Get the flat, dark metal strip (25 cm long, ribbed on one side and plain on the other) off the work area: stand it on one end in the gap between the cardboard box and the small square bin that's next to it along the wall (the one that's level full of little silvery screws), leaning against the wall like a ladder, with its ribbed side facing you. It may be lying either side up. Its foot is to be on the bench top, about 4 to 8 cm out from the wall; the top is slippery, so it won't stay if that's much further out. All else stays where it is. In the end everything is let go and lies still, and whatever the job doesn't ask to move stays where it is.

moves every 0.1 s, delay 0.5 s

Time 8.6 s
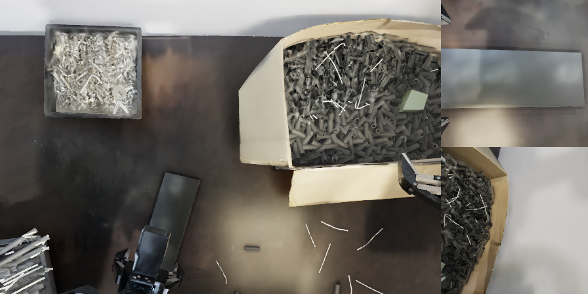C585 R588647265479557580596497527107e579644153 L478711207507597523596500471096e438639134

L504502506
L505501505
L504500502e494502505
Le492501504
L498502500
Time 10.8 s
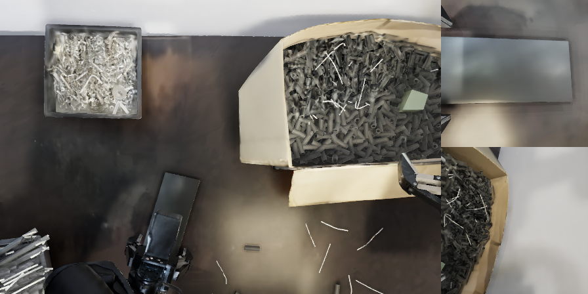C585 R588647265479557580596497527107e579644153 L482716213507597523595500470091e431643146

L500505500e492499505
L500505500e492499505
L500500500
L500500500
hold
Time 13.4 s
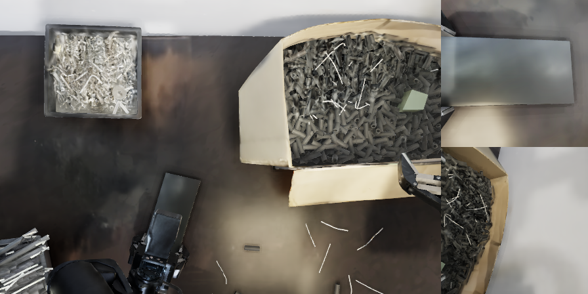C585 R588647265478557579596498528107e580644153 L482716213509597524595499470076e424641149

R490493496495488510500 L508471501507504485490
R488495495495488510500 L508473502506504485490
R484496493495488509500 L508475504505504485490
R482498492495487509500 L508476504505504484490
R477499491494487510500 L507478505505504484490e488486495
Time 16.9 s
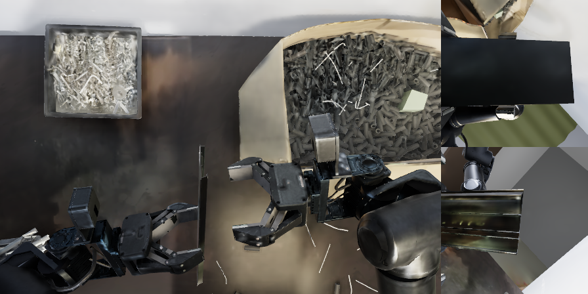C585 R506647239402513488500570571107e582646173 L504659228597486519504429430076e407633152

R496500500 L503499501
R498500500e506498503 L502500500
Re506498503
R501501501
hold
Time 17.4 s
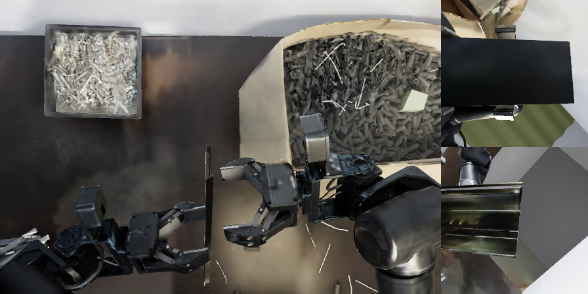C585 R503647239402512488500571571107e583646174 L507658228597483518501429429076e409635152

hold
hold
hold
R497499500500499500492
R496499500500499500492
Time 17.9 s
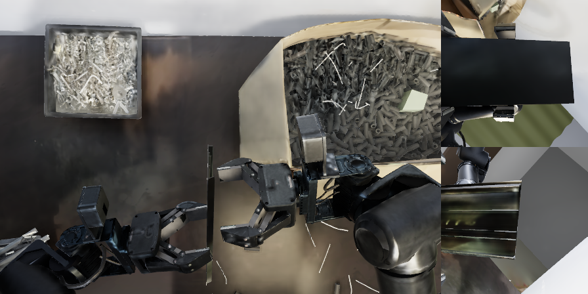C585 R502647239402512488500571571107e584646175 L507658228597482518501430429076e410636152

R495498500500500500494
R495498500
R495498500e506498505
R495498500501499500500e508497507
hold
R499499501501500500460
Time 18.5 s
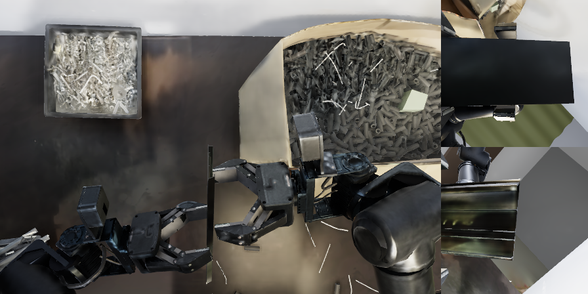C585 R501647239402513487500571571099e584646176 L507658228597482518501430429076e410636152

R500500501500500500460
R500500500500500500460
R500499499500500500460
R500499499500500500460
R500499499500500500460
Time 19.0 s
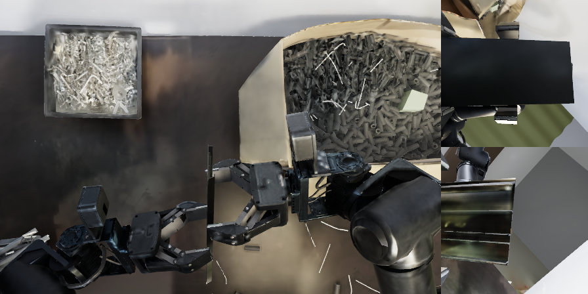C585 R499646239402513486499570571094e585645177 L507658228597482518501430429076e410636152

hold
hold
hold
hold
L500501501500500500531
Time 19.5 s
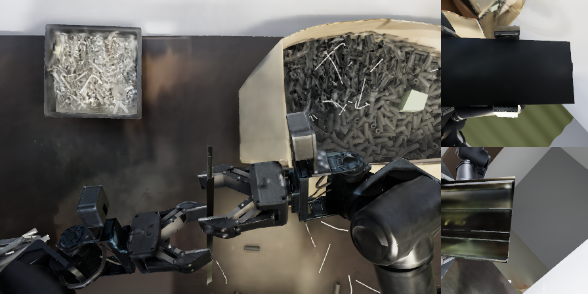C585 R499647239402513487500570571076e585645177 L507658228597482518500430429076e410636153

L500501501500500500531
L500500500500500500527
L500500499500501500509
hold
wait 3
R504500505501503498490 L494497498
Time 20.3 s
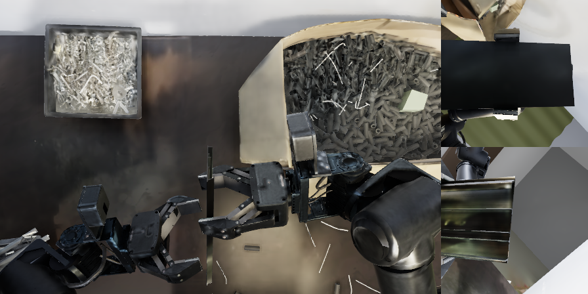C585 R499646239402513487499570571076e585645177 L507658228597482518500430429106e410636153

R508500510503506496490 L487494497
R511500517505511494490 L479489496
R512501521505514492490 L474486495
R509502524505515492490e500500496 L472486494
R507503526505515492490e500500498 L472487493
R506506527505514491490 L484492496
R502505528506513492490 L495498498
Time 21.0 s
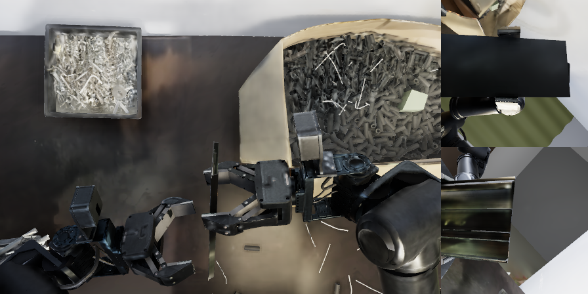C585 R501647242402518493507568573076e584645177 L504657227597482517500430429107e407633152

R498506530506514492490
R496506531506514492490
R493506531506513492490e491502507
R492507533506514492490e494501509
R492511533505513492490
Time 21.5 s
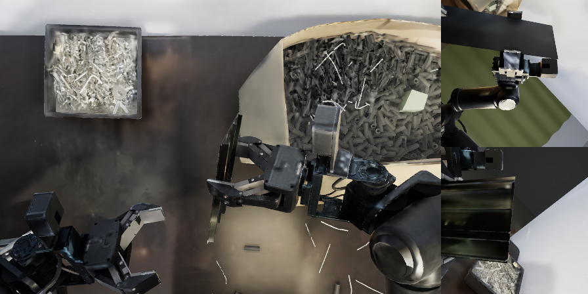C585 R506650255408533521538558572076e582646175 L493651226597482517500430429107e399626150

R490511532505513493490
R492505519504507496490
R491505518503507496490e498499510
R493510530505512493490e495499514
R492507521503507495490
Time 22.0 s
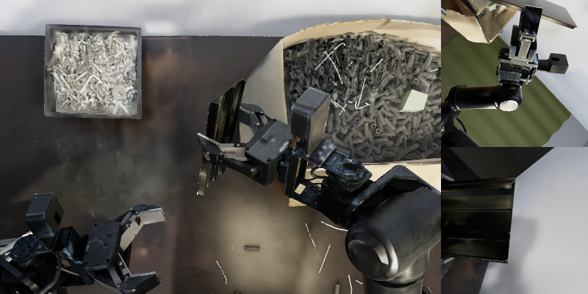C585 R505655272425544548565543563076e576647177 L493651225597482517500430429107e398626149

R491507520503507495490
R492510530505512493490e489499516
R490507520503507496490e498498516
R491507521503507495490
R494510531505512492490
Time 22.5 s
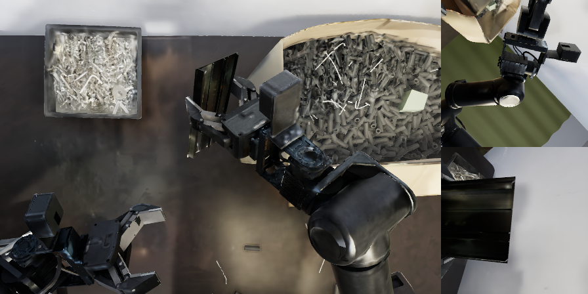C585 R502660285440548564580531551076e570648181 L493651225597482517500430429107e398626149

R489506520503507495490
R490506521503508495490e494495520
R494509530505513493490e491493525
R494507521504507494490
R494504518503506495490
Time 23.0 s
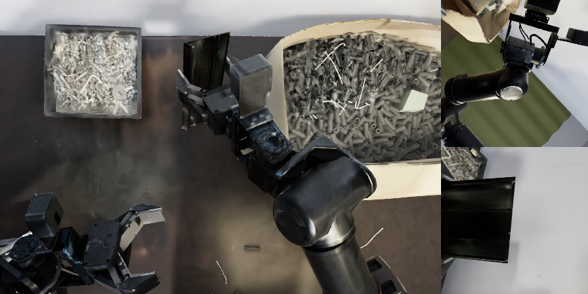C585 R500666298459550576591518537076e566647187 L493651225597482517500430429107e398626149

R497506522504509495490
R494506520504508496490e494491523
R496503513502504496490
R499501513502503496490
R500501513503505497490
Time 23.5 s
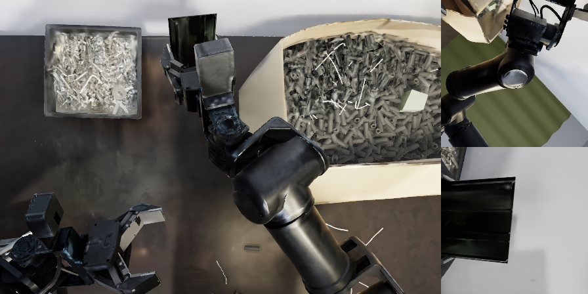C585 R497670308477549584597507523076e559645196 L493651225597482517500430429107e398626149

R499501511502504497490
R499500509502503497490
R499498509502503498490
R499500507501502499490
R500499507502502499490
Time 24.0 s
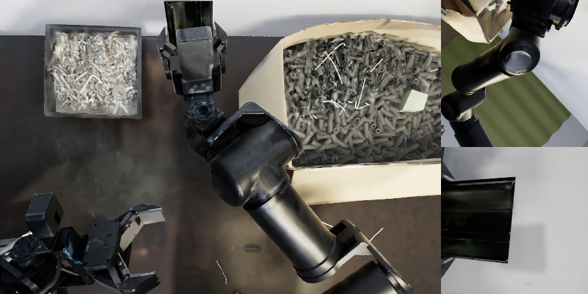C585 R496673316490546588599499511076e556642203 L493651225597482517500430429107e398626149

R500499506502503498490e504492515
R500500506501503498490e504491516
R502497508502501498490
R502497505
R502499502
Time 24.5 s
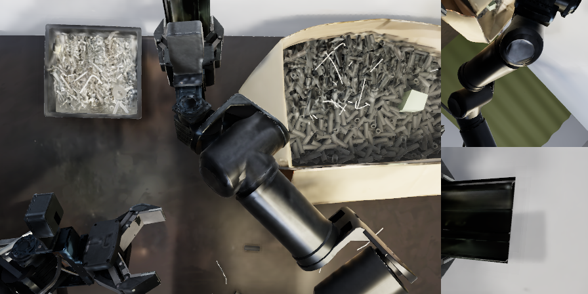C585 R496675319497545589600495506076e555639208 L493651225597482517500430429107e398626149

R502499502
R502499502
R501499502
hold
hold
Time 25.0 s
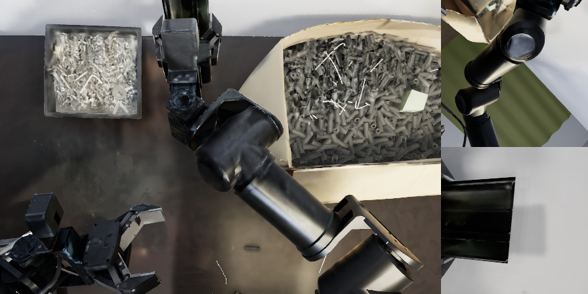C585 R496675321500544590600494503076e556637212 L493651225597482517500430429107e398626149

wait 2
R500501502
R500502503
R499501503
R498500503e504493512
R499500504e506491515
R502499506
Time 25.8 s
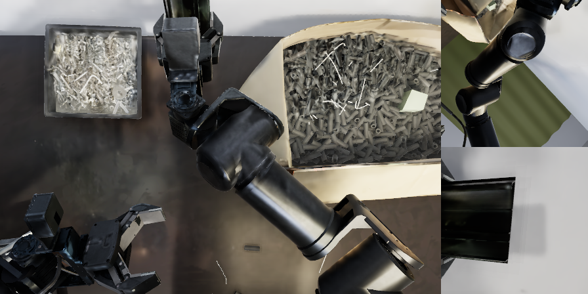C585 R496675321500544590600494503076e556637213 L493651225597482517500430429107e398626149

R501499505
R500500504
R499499503e502493509
R498499504e503492511
R500500500500500500490
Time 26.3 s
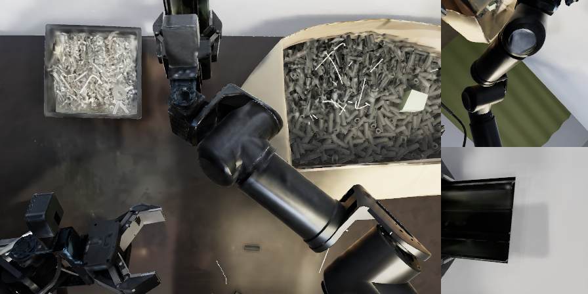C585 R496676323500544590600494503076e557635216 L493651225597482517500430429107e398626149

R500500500
hold
hold
hold
hold
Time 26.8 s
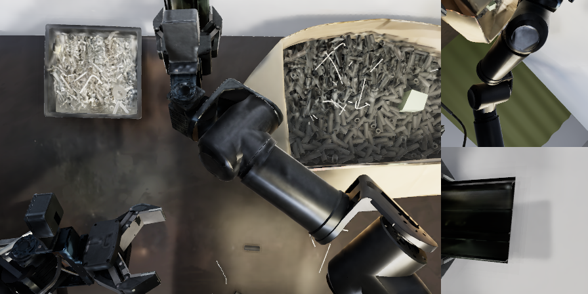C585 R496676324500544590600494503076e558633219 L493651225597482517500430429107e398626149

hold
hold
hold
R500500502501500499490
R500499504
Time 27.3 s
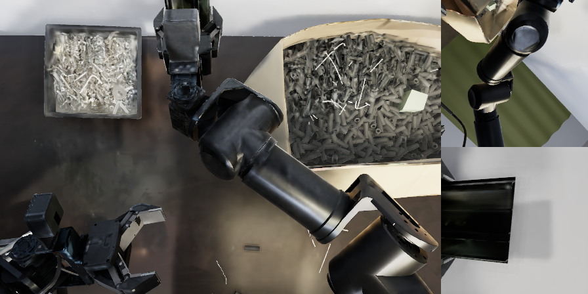C585 R496676324500544590600495503076e558632219 L493651225597482517500430429107e398626149

R499498503
R499498504
R500500504500499499490e502492510
R500499503e504492510
R502497506
R501499506
R500500500
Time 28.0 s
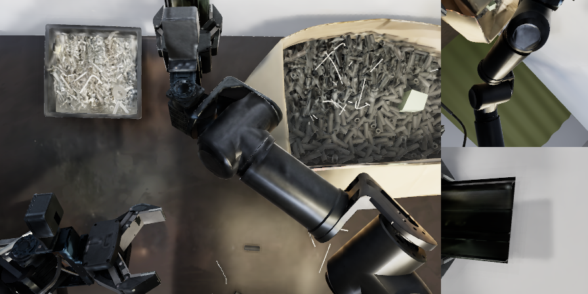C585 R496676325500544590600494503076e558632220 L493651225597482517500430429107e398626149

R500500500
hold
hold
hold
hold
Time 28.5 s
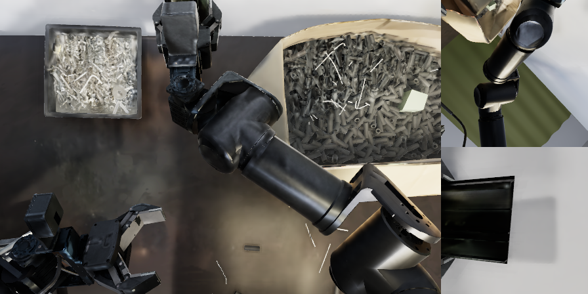C585 R495676327500544590600494503076e558630223 L493651225597482517500430429107e398626149

R500502499
R500504499
R500505499
R500506499
R500506499
R500507499e501496505
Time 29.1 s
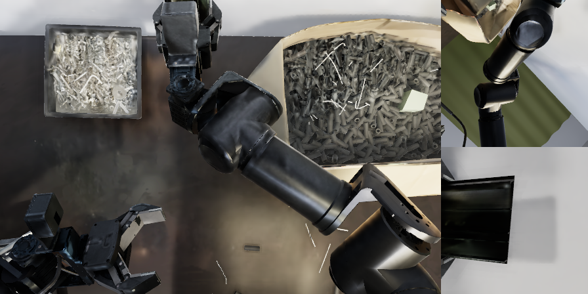C585 R496676327500544590600493503076e558630223 L493651225597482517500430429107e398626149

R500507499e502495505
R500500500500500500490
R500500500500500500490
hold
hold
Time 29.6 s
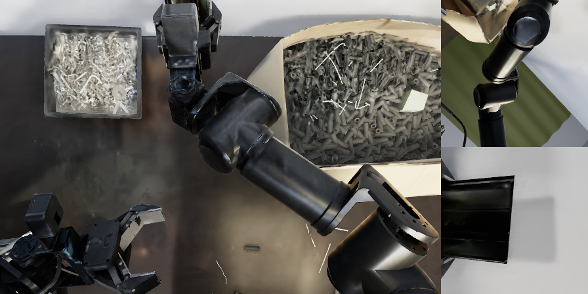C585 R495677327500543590600494503076e557630223 L493651225597482517500430429107e398626149

R501501500500500500532
R501501500500500500532
R501501500500500500528
R501501500500500500510
hold
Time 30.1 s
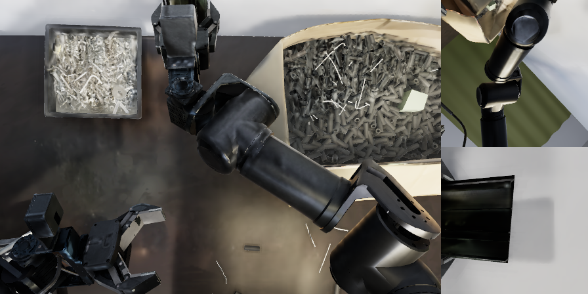C585 R495678327500543590600494503076e557628224 L493651225597482517500430429107e398626149

hold
hold
hold
R500497488
R501494476
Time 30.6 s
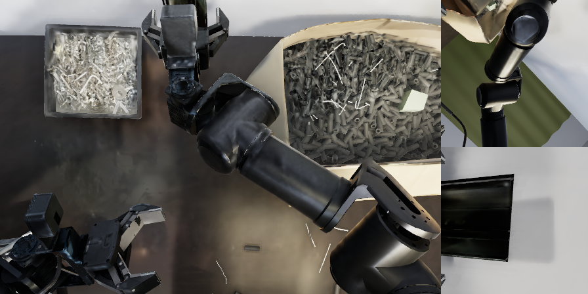C585 R495678327500543590600494503107e558629224 L493651225597482517500430429107e398626149

R500490468
R500487467
R499487469
R499492480
R500486473
R502476461
R498484472
R498496491
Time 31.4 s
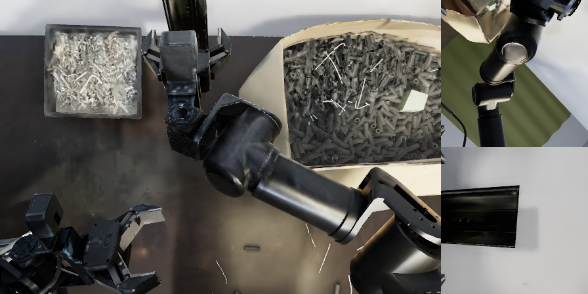C585 R495672315500542591600494502107e566632220 L493651225597482517500430429107e398626149

hold
hold
hold
hold
hold
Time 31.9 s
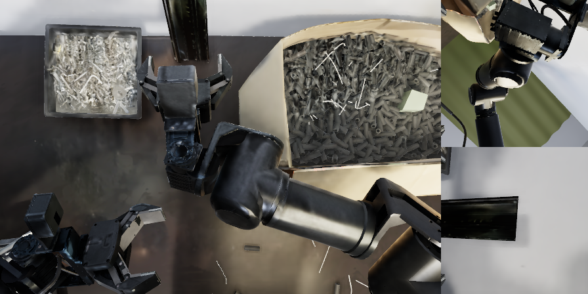C585 R495665303500542591600494503107e572634217 L493651225597482517500430429107e398626149

hold
hold
hold
hold
hold
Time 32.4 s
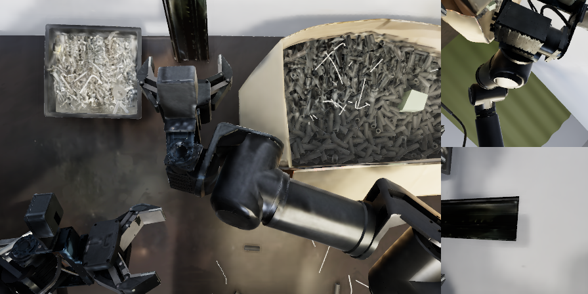C585 R495665302500543590600494503107e573634217 L493651225597482517500430429107e398626149

hold
hold
hold
hold
hold
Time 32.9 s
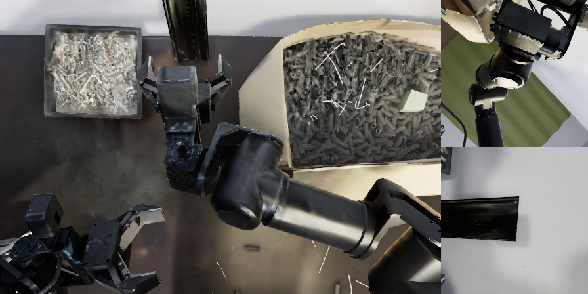C585 R495665302500543590600494503107e573634217 L493651225597482517500430429107e398626149

done
